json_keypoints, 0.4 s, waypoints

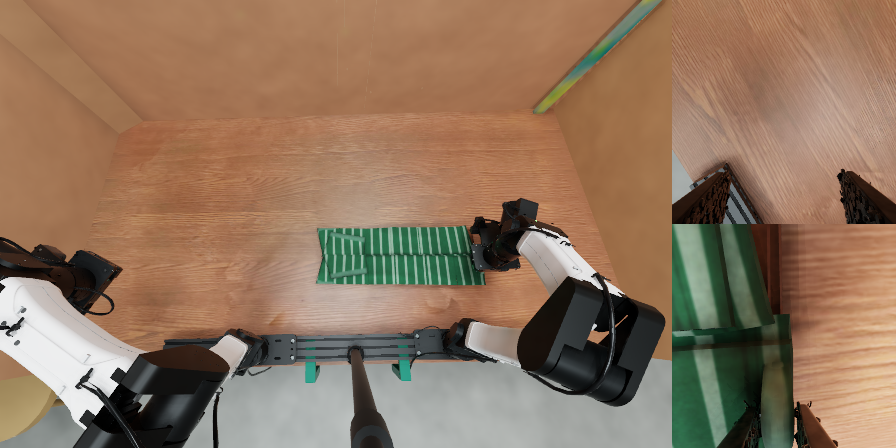R 197 -363 39, -6 -12 -99, -1 -99 12, 12. L 149 505 246, 16 29 -95, 87 -50 -1, 53. Camera 67 35 782, 34 0 -94, -3 -100 -2
{"right": {"points": [203.8, -348.7, 157.5, 196.7, -347.5, 36.7, 196.3, -378.9, 40.6]}, "left": {"points": [130.2, 471.2, 359.6, 180.7, 487.0, 245.9, 117.1, 523.8, 246.4]}}

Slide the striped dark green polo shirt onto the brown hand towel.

{"right": {"points": [203.2, -350.5, 163.0, 198.9, -356.2, 42.8, 199.0, -376.1, 45.5]}, "left": {"points": [129.9, 471.4, 359.5, 180.6, 487.2, 245.8, 116.8, 524.1, 246.3]}}
